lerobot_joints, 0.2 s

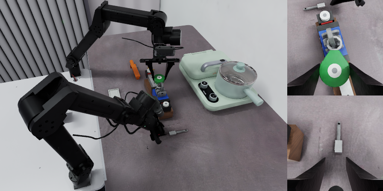R joints 25 83 33 -1 17 19, 329 -207 34, 67 -2 -74, -1 -100 1, 34. L joints -29 133 128 -78 29 75, 381 5 123, -13 -48 -87, -96 27 0, 50. Camera 136 -619 687, 19 68 -71, 96 -27 -1
{"right_j1.pos": 24.7, "right_j2.pos": 83.4, "right_j3.pos": 33.3, "right_j4.pos": -0.6, "right_j5.pos": 17.4, "right_j6.pos": 18.8, "right_grip.pos": 39, "left_j1.pos": -29.1, "left_j2.pos": 132.9, "left_j3.pos": 128.1, "left_j4.pos": -78.0, "left_j5.pos": 28.7, "left_j6.pos": 75.5, "left_grip.pos": 57}

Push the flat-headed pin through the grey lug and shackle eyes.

{"right_j1.pos": 24.8, "right_j2.pos": 83.1, "right_j3.pos": 33.5, "right_j4.pos": 0.7, "right_j5.pos": 19.7, "right_j6.pos": 21.7, "right_grip.pos": 39, "left_j1.pos": -29.1, "left_j2.pos": 132.9, "left_j3.pos": 128.1, "left_j4.pos": -78.0, "left_j5.pos": 28.7, "left_j6.pos": 75.5, "left_grip.pos": 44}
